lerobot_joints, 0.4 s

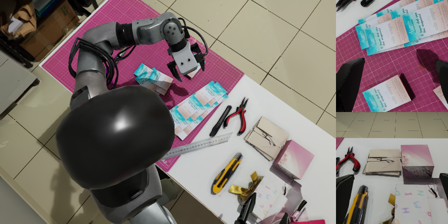R joints -8 -21 -57 -34 7 53 80, 242 -268 168, 86 42 -28, 42 -91 -7, 82. L joints -50 73 -28 -6 -17 12 -75, 285 145 118, 12 -56 -82, -95 16 -25, 69. Camera 80 -55 748, 13 21 -97, 85 -52 0
{"right_j1.pos": -8.2, "right_j2.pos": -20.5, "right_j3.pos": -56.8, "right_j4.pos": -34.3, "right_j5.pos": 6.8, "right_j6.pos": 52.8, "right_j7.pos": 79.5, "right_grip.pos": 100, "left_j1.pos": -50.3, "left_j2.pos": 72.7, "left_j3.pos": -28.5, "left_j4.pos": -5.6, "left_j5.pos": -16.6, "left_j6.pos": 11.7, "left_j7.pos": -75.2, "left_grip.pos": 84}

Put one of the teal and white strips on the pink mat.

{"right_j1.pos": -8.2, "right_j2.pos": -20.5, "right_j3.pos": -56.8, "right_j4.pos": -34.3, "right_j5.pos": 6.8, "right_j6.pos": 52.8, "right_j7.pos": 79.5, "right_grip.pos": 100, "left_j1.pos": -65.7, "left_j2.pos": 58.4, "left_j3.pos": -46.0, "left_j4.pos": -8.3, "left_j5.pos": 2.4, "left_j6.pos": -1.8, "left_j7.pos": -84.9, "left_grip.pos": 77}
